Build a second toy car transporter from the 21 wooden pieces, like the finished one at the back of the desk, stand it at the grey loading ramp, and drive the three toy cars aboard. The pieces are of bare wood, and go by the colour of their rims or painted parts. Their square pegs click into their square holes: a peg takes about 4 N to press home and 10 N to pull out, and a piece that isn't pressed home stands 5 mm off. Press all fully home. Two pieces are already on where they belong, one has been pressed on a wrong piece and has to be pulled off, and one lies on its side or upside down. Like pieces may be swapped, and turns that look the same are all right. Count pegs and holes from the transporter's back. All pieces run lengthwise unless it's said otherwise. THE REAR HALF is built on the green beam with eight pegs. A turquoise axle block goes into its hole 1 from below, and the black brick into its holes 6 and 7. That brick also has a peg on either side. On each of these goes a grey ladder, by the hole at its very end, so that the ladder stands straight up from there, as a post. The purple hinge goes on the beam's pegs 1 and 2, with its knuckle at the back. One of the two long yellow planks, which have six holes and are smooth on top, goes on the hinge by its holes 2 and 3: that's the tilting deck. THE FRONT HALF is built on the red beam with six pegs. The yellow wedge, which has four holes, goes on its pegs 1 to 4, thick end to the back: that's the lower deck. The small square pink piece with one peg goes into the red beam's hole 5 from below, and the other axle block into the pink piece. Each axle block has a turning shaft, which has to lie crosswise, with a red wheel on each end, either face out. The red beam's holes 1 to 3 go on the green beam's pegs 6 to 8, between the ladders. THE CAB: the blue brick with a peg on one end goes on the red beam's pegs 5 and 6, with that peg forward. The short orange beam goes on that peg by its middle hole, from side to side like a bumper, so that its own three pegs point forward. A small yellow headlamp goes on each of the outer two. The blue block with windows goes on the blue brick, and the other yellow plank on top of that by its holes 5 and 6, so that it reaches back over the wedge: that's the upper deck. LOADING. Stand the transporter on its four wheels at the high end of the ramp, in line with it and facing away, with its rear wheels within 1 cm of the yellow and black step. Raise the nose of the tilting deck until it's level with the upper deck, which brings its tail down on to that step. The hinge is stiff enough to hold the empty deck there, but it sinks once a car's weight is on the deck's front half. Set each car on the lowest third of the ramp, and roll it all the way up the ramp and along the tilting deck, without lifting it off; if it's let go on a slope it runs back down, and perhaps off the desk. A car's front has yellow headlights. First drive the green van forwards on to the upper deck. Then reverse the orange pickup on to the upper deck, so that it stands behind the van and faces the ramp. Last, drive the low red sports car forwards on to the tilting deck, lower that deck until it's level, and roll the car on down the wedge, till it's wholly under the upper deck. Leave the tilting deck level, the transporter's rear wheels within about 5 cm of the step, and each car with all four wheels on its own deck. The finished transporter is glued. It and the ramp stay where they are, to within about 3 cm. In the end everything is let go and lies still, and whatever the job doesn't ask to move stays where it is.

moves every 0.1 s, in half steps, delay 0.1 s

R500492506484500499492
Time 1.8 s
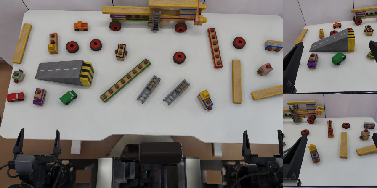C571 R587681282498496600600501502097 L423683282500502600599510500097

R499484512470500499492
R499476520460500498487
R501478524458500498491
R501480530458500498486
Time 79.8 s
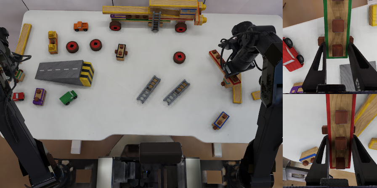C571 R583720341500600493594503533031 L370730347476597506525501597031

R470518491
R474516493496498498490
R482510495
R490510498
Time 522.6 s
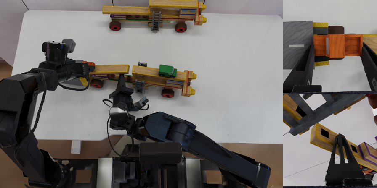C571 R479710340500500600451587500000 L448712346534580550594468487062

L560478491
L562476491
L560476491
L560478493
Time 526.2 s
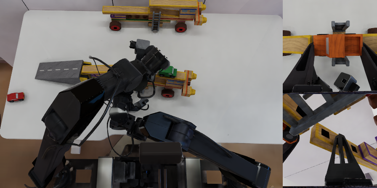C571 R479710340500500600451587500000 L496699340502584555599506487062

L514504497498502490490
L506504496
L502504496
L500504496
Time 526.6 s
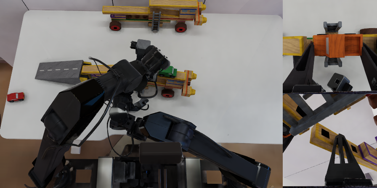C571 R479710340500500600451587500000 L498699340507584554599501487062

L500502496
L498502496
hold
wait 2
R499506474 L500502498498500500514
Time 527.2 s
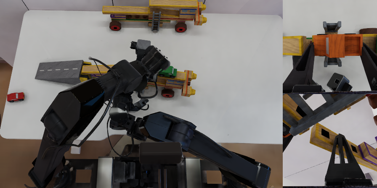C571 R479710340500500600451587500000 L498699339507584554599500486062

R500514446 L500502498500500500513
R505518428497496484520 L498472500500500500511
R513522427493494468520 L500442502
R526516451492496464536 L480430503502496498500
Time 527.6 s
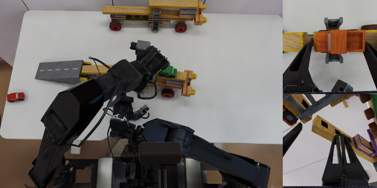C571 R480711331500501600455589499011 L498697338506585552599502486073

R527514471494498466523 L458438502500496500500
R523512487495498472512 L454456500
R520516491495498474522 L444470503498492500507
R522516491493498470521 L432482497496492502507
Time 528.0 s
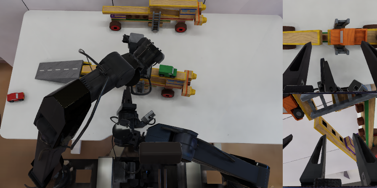C571 R484713326499504600474596495044 L492688337505585552599502488075

R522514491493498472513 L428488497496492502500
R521512489493498472517 L426492497498492502505
R521514489493496468515 L424496495498492502505
R521514489495496470508 L426500495496494502500
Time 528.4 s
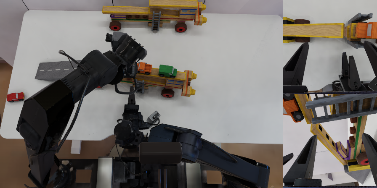C571 R488715324499509600492599491071 L479687336501587549600504491083

R521514489495496472500 L426500495496494500500
R523516487493496470500 L422502497498492500500
R521514489493496472500 L426502497498492500500
R521512489495496472500 L426504495498492500500
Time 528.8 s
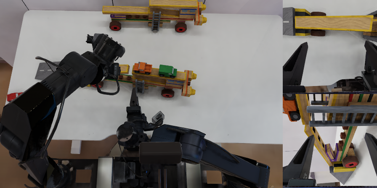C571 R492716323499512599511599488075 L465688334499589546600504494084

R523514489493496468500 L424506495498492500500
R521516489493496470500 L426506495498492500500
R521514489493496472500 L424506497500492498500
R521514487493496470500 L422508497500492498500
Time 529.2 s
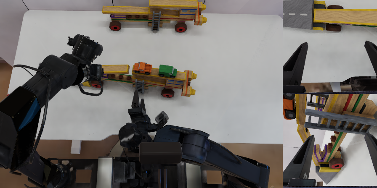C571 R496718321499516599530594485075 L452689332497590543600504497084

R521514489495496470500 L424508495500490500500
R521512489495496472500 L426510495500490500500
R525516489493496470500 L424514495500492498500
R523514489493496472500 L426512495500492498500
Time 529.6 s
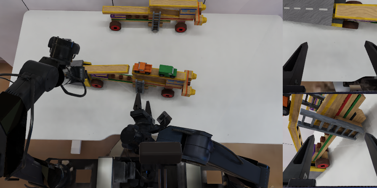C571 R500720319501519598547586483075 L438692331496591542600504501084

R523512489493496472500 L426514495500490498500
R523514487493494470500 L424514495500490498500
R521514487493494472500 L426516493500492500500
R523514487493496472500 L424516493502492500500
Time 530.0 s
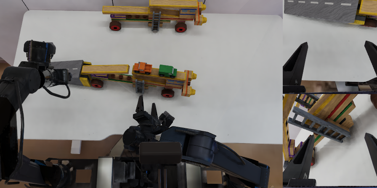C571 R504722318502522597563575482075 L425695330496591540600503504084

R523514489493496470500 L424518493502492498500
R523512489493496472500 L426518493502490498500
R523514489493494472500 L426520495502490500500
R523514489493494470500 L424524495502490500500
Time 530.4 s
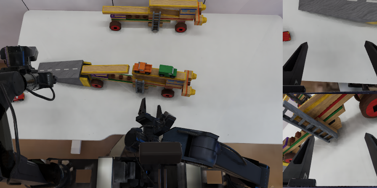C571 R508723316504526597576562481075 L412699328496591541600502507084

R523514489493496472500 L426524493500490500500
R523514489493496470500 L424528491500492500500
R523512487493494470500 L424528493502492498500
R523514487493494472500 L426530493502490498500
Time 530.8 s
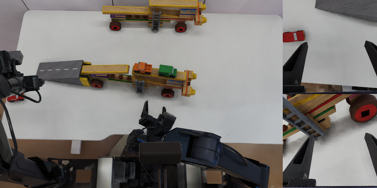C571 R512725314506528596587546481075 L399703327495591542599501510084

R525514487493494472500 L426532491502490500500
R525514489491494470500 L424532491502492500500
R525512489491496472500 L428532491502492500500
R523512489493496474500 L436532493502492500500
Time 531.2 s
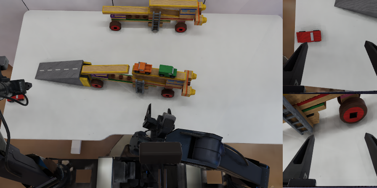C571 R516727312508532595594528483075 L386709325493590543599501514084

R518510491495494474500 L446528494502494500500
R516510491495496478500 L454524494500494500500
R516510493495498482500 L462520494
R512508495497498486500 L472514497
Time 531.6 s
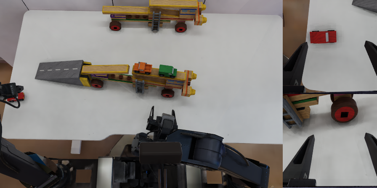C571 R519729311511533594598513484075 L377714324493590543599500517084

R510506500496498490500 L478512499502496500500
R510508502496498490500 L484512501
R512508505496498490500 L486514501
R514508507496498490500 L488516497
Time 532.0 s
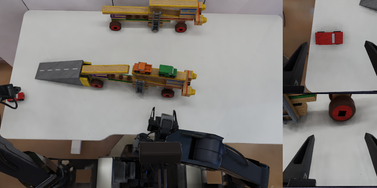C571 R520729311511534593599506486075 L374716324492590544598500518084

R514510509496500492500 L486516497
R514510509498500492500 L486516497
R512508507498500492500 L490512500
R512508503 L494506500
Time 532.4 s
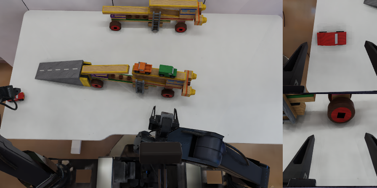C571 R521729312511534593599503487075 L373719324492590544598500518084

R510508500 L494502500
R508508500 L494500500
R508506500 L494500500
R508506500 L496500500
R506506500
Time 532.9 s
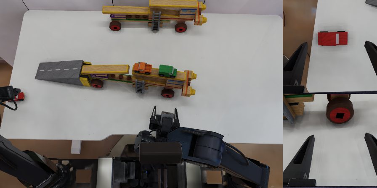C571 R521730312511535593599502487075 L372720324492590544598500518084

R504504500
hold
hold
hold
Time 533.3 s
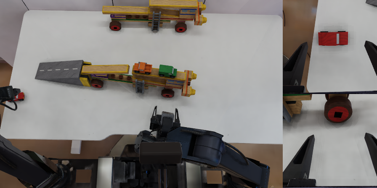C571 R522730312512535593599501487075 L372720323492590544598500518084

hold
R501504526 L498526504
R504508548 L498548506
R508508540 L502546498
R510508535 L504542496
R505508532 L502534502
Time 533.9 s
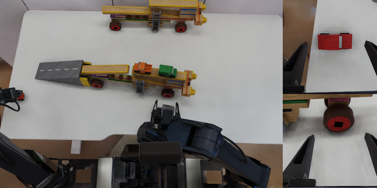C571 R522731319512535593599500487075 L371726324492589544598500518084

R506508536 L504538500
R507506528 L504534496
R503504522 L502524498
R501502518 L502520498
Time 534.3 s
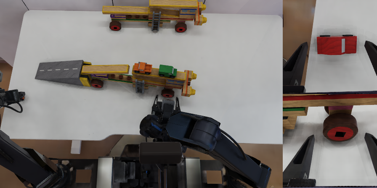C571 R523733325512535593599500487075 L371732325491589544598500519084

R501504516 L504518500
R501504516 L504518498
R501502514 L504516498
R501502512 L504514498
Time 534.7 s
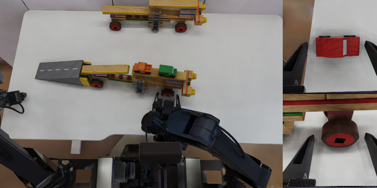C571 R524733328512535593599499487075 L371735325491589544598500519084

R499500512 L504514500
R498500508502502502460 L502508500500500500460
R498500504502502502460 L502504498500500500460
R496500502502500502460 L502502498500500500460
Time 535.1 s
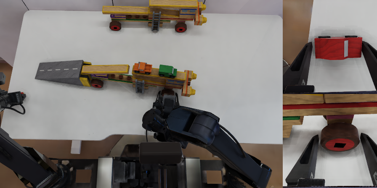C571 R524734329512535593599500487057 L371737325491589544598500519066

R498500502500500500460 L504500498498500498460
R498500500500500500460 L504500500498500498460
R498498502500500502460 L504502500498500500460
L502502498
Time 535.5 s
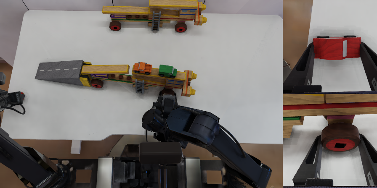C571 R524734329512535593599500487051 L371737325491589544598500519062

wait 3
L504474502500502498490
L506448506
L521446531504508490490
L533456560509516484490
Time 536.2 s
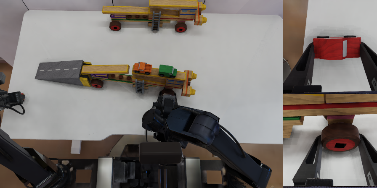C571 R524734329512535593599500487051 L373733324495591542598497517062

L534478556505516486490
L536486554503516484490
L541488558503516480490
L534490554503514484490
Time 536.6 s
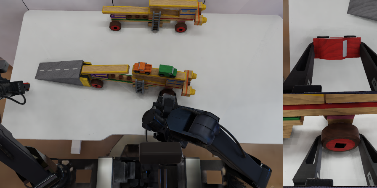C571 R524734330512535593599500487051 L381729334510589544599485507062

L536490554503514482490
L542488556503516480490
L536490554503514484490
L530492545501512486490
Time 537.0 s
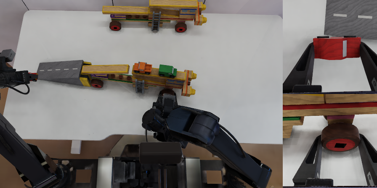C571 R524734330512535593599500487051 L388727344526586543596472497062

L526494539501510486490
L522494535503508488490
L519496529502506492490
L513496523502506494490
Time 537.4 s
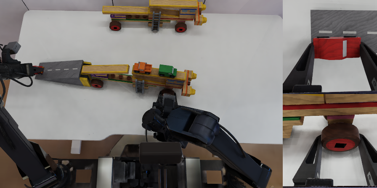C571 R524734330512535593599500487051 L394726350536584541593464491062

L509502516502504496490
L504508510
L504512508500502498490
L504512508
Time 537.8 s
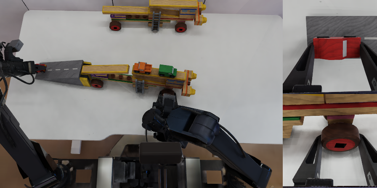C571 R524734330512535593599500487051 L395728352539583540592462489062

L504512508
L502506506
L502500506
L500498504
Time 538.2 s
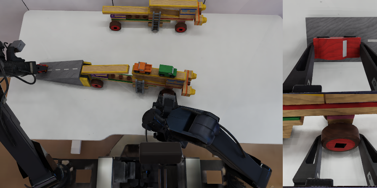C571 R524734330512535593599500487051 L396730353540583539592461489062

L500498504
L500498504
L500498504
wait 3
L500510502
L500522502
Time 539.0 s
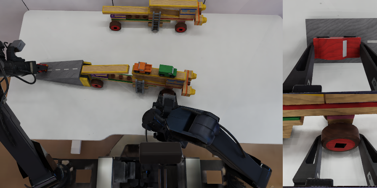C571 R524734330512535593599500487051 L396730353540583540592462488062

L502524500
L502520498
L518502499
L532488497
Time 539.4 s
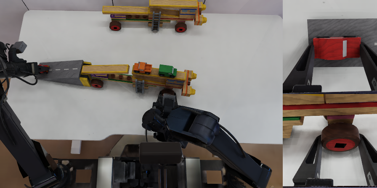C571 R524734330512535593599500487051 L396733354540583540592461489062

L552482492
L558480493
L558478491
L559478489
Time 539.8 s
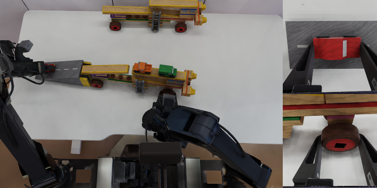C571 R524734330512535593599500487051 L404729353540582541591461489062

L559478489
L559478489
L559478489
L557480489500504498490
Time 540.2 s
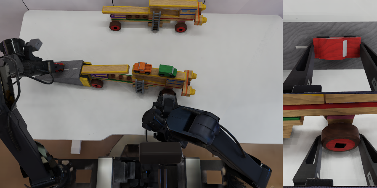C571 R524734330512535593599500487051 L415725352540582541591461489062

L537488490
L528490491498502498490
L530490491496500496490
L532488491
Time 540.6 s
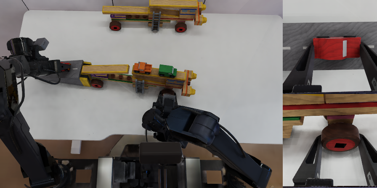C571 R524734330512535593599500487051 L422722351542581541591460488062

L528490491498502496490
L516496493
L512498493
L514496495
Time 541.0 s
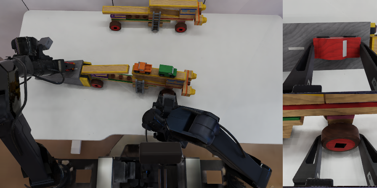C571 R524734330512535593599500487051 L426720351543580540590458488062

L518496493
L516496493
L514496493
L512498495
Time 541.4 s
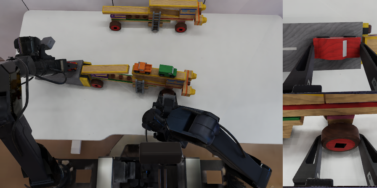C571 R524734330512535593599500487051 L429719350544580540589457488062

L508500494
L502502496
L500502496
L500502496
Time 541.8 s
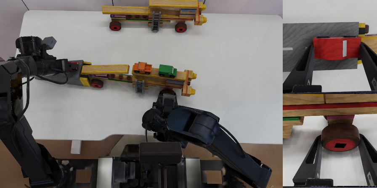C571 R524734330512535593599500487051 L430718350544580540590457488062

L500502496
L500502496
L500502496
L500502496
L502502496
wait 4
L518494497
L536488496498502498490
L554480492502508510490
L558478493505510524490
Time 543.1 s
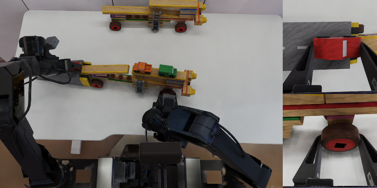C571 R524734330512535593599500487051 L434717349543581540590459488062

L568474491505510518490
L570472491504508508490
L560476493505502512490
L556480495507498520490
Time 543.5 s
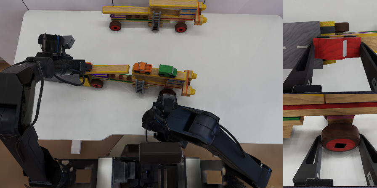C571 R524734330512535593599500487051 L445713347534585540594470484062

L554486496507500526490
L552492496507500532490
L554496496507500530490
L560500497505500526490
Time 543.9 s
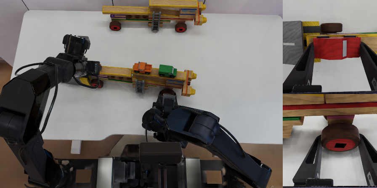C571 R524734330512535593599500487051 L453711346514589544599491487062

L558500497503502514490
L552500498
L540500500
L530500503
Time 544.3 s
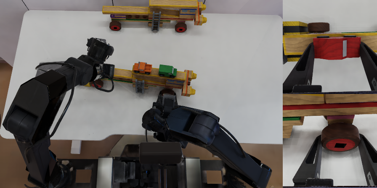C571 R524734330512535593599500487051 L463711344506589545599500486062

L526498503
L522498505
L520500505
L520500505
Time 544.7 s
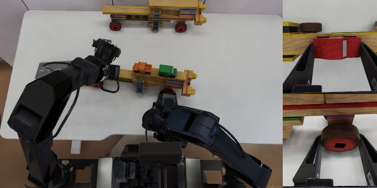C571 R524734330512535593599500487051 L467711344506589545599500486062

L520498505
L520498505
L514498505
L508500506
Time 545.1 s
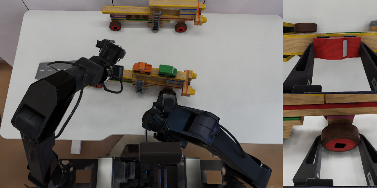C571 R524734330512535593599500487051 L470711343506589545599500486062

L504498506
L502498506
L502498506
L502498506
L502500506
L502500506
L500500504
hold
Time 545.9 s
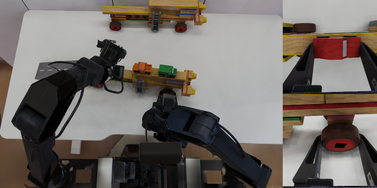C571 R524734330512535593599500487051 L470711343506589545599500486062

hold
hold
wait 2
L510500498
L518502497500498500490
